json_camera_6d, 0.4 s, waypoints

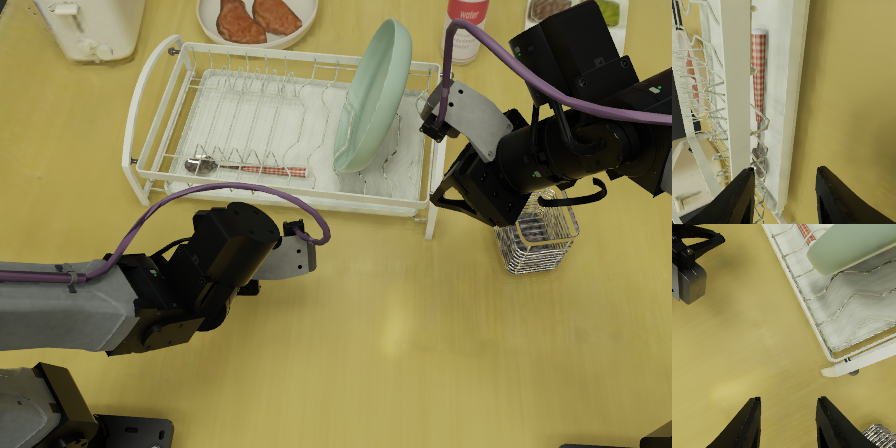R 118 -38 610, -51 18 84, 54 -69 48, 28. L -114 -1 730, 10 -42 90, 4 91 42, 31. Camera 708, -4 -49 -87
{"right": {"position": [0.118, -0.038, 0.610], "rotation": [-0.667, -0.699, -0.257, 0.539, -0.691, 0.481], "gripper": 0.028}, "left": {"position": [-0.114, -0.001, 0.730], "rotation": [0.995, 0.003, -0.104, 0.041, 0.908, 0.417], "gripper": 0.031}}

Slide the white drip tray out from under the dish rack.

{"right": {"position": [0.103, -0.039, 0.611], "rotation": [-0.675, -0.669, -0.312, 0.481, -0.720, 0.501], "gripper": 0.027}, "left": {"position": [-0.090, -0.008, 0.743], "rotation": [0.991, 0.073, -0.111, -0.008, 0.867, 0.499], "gripper": 0.030}}
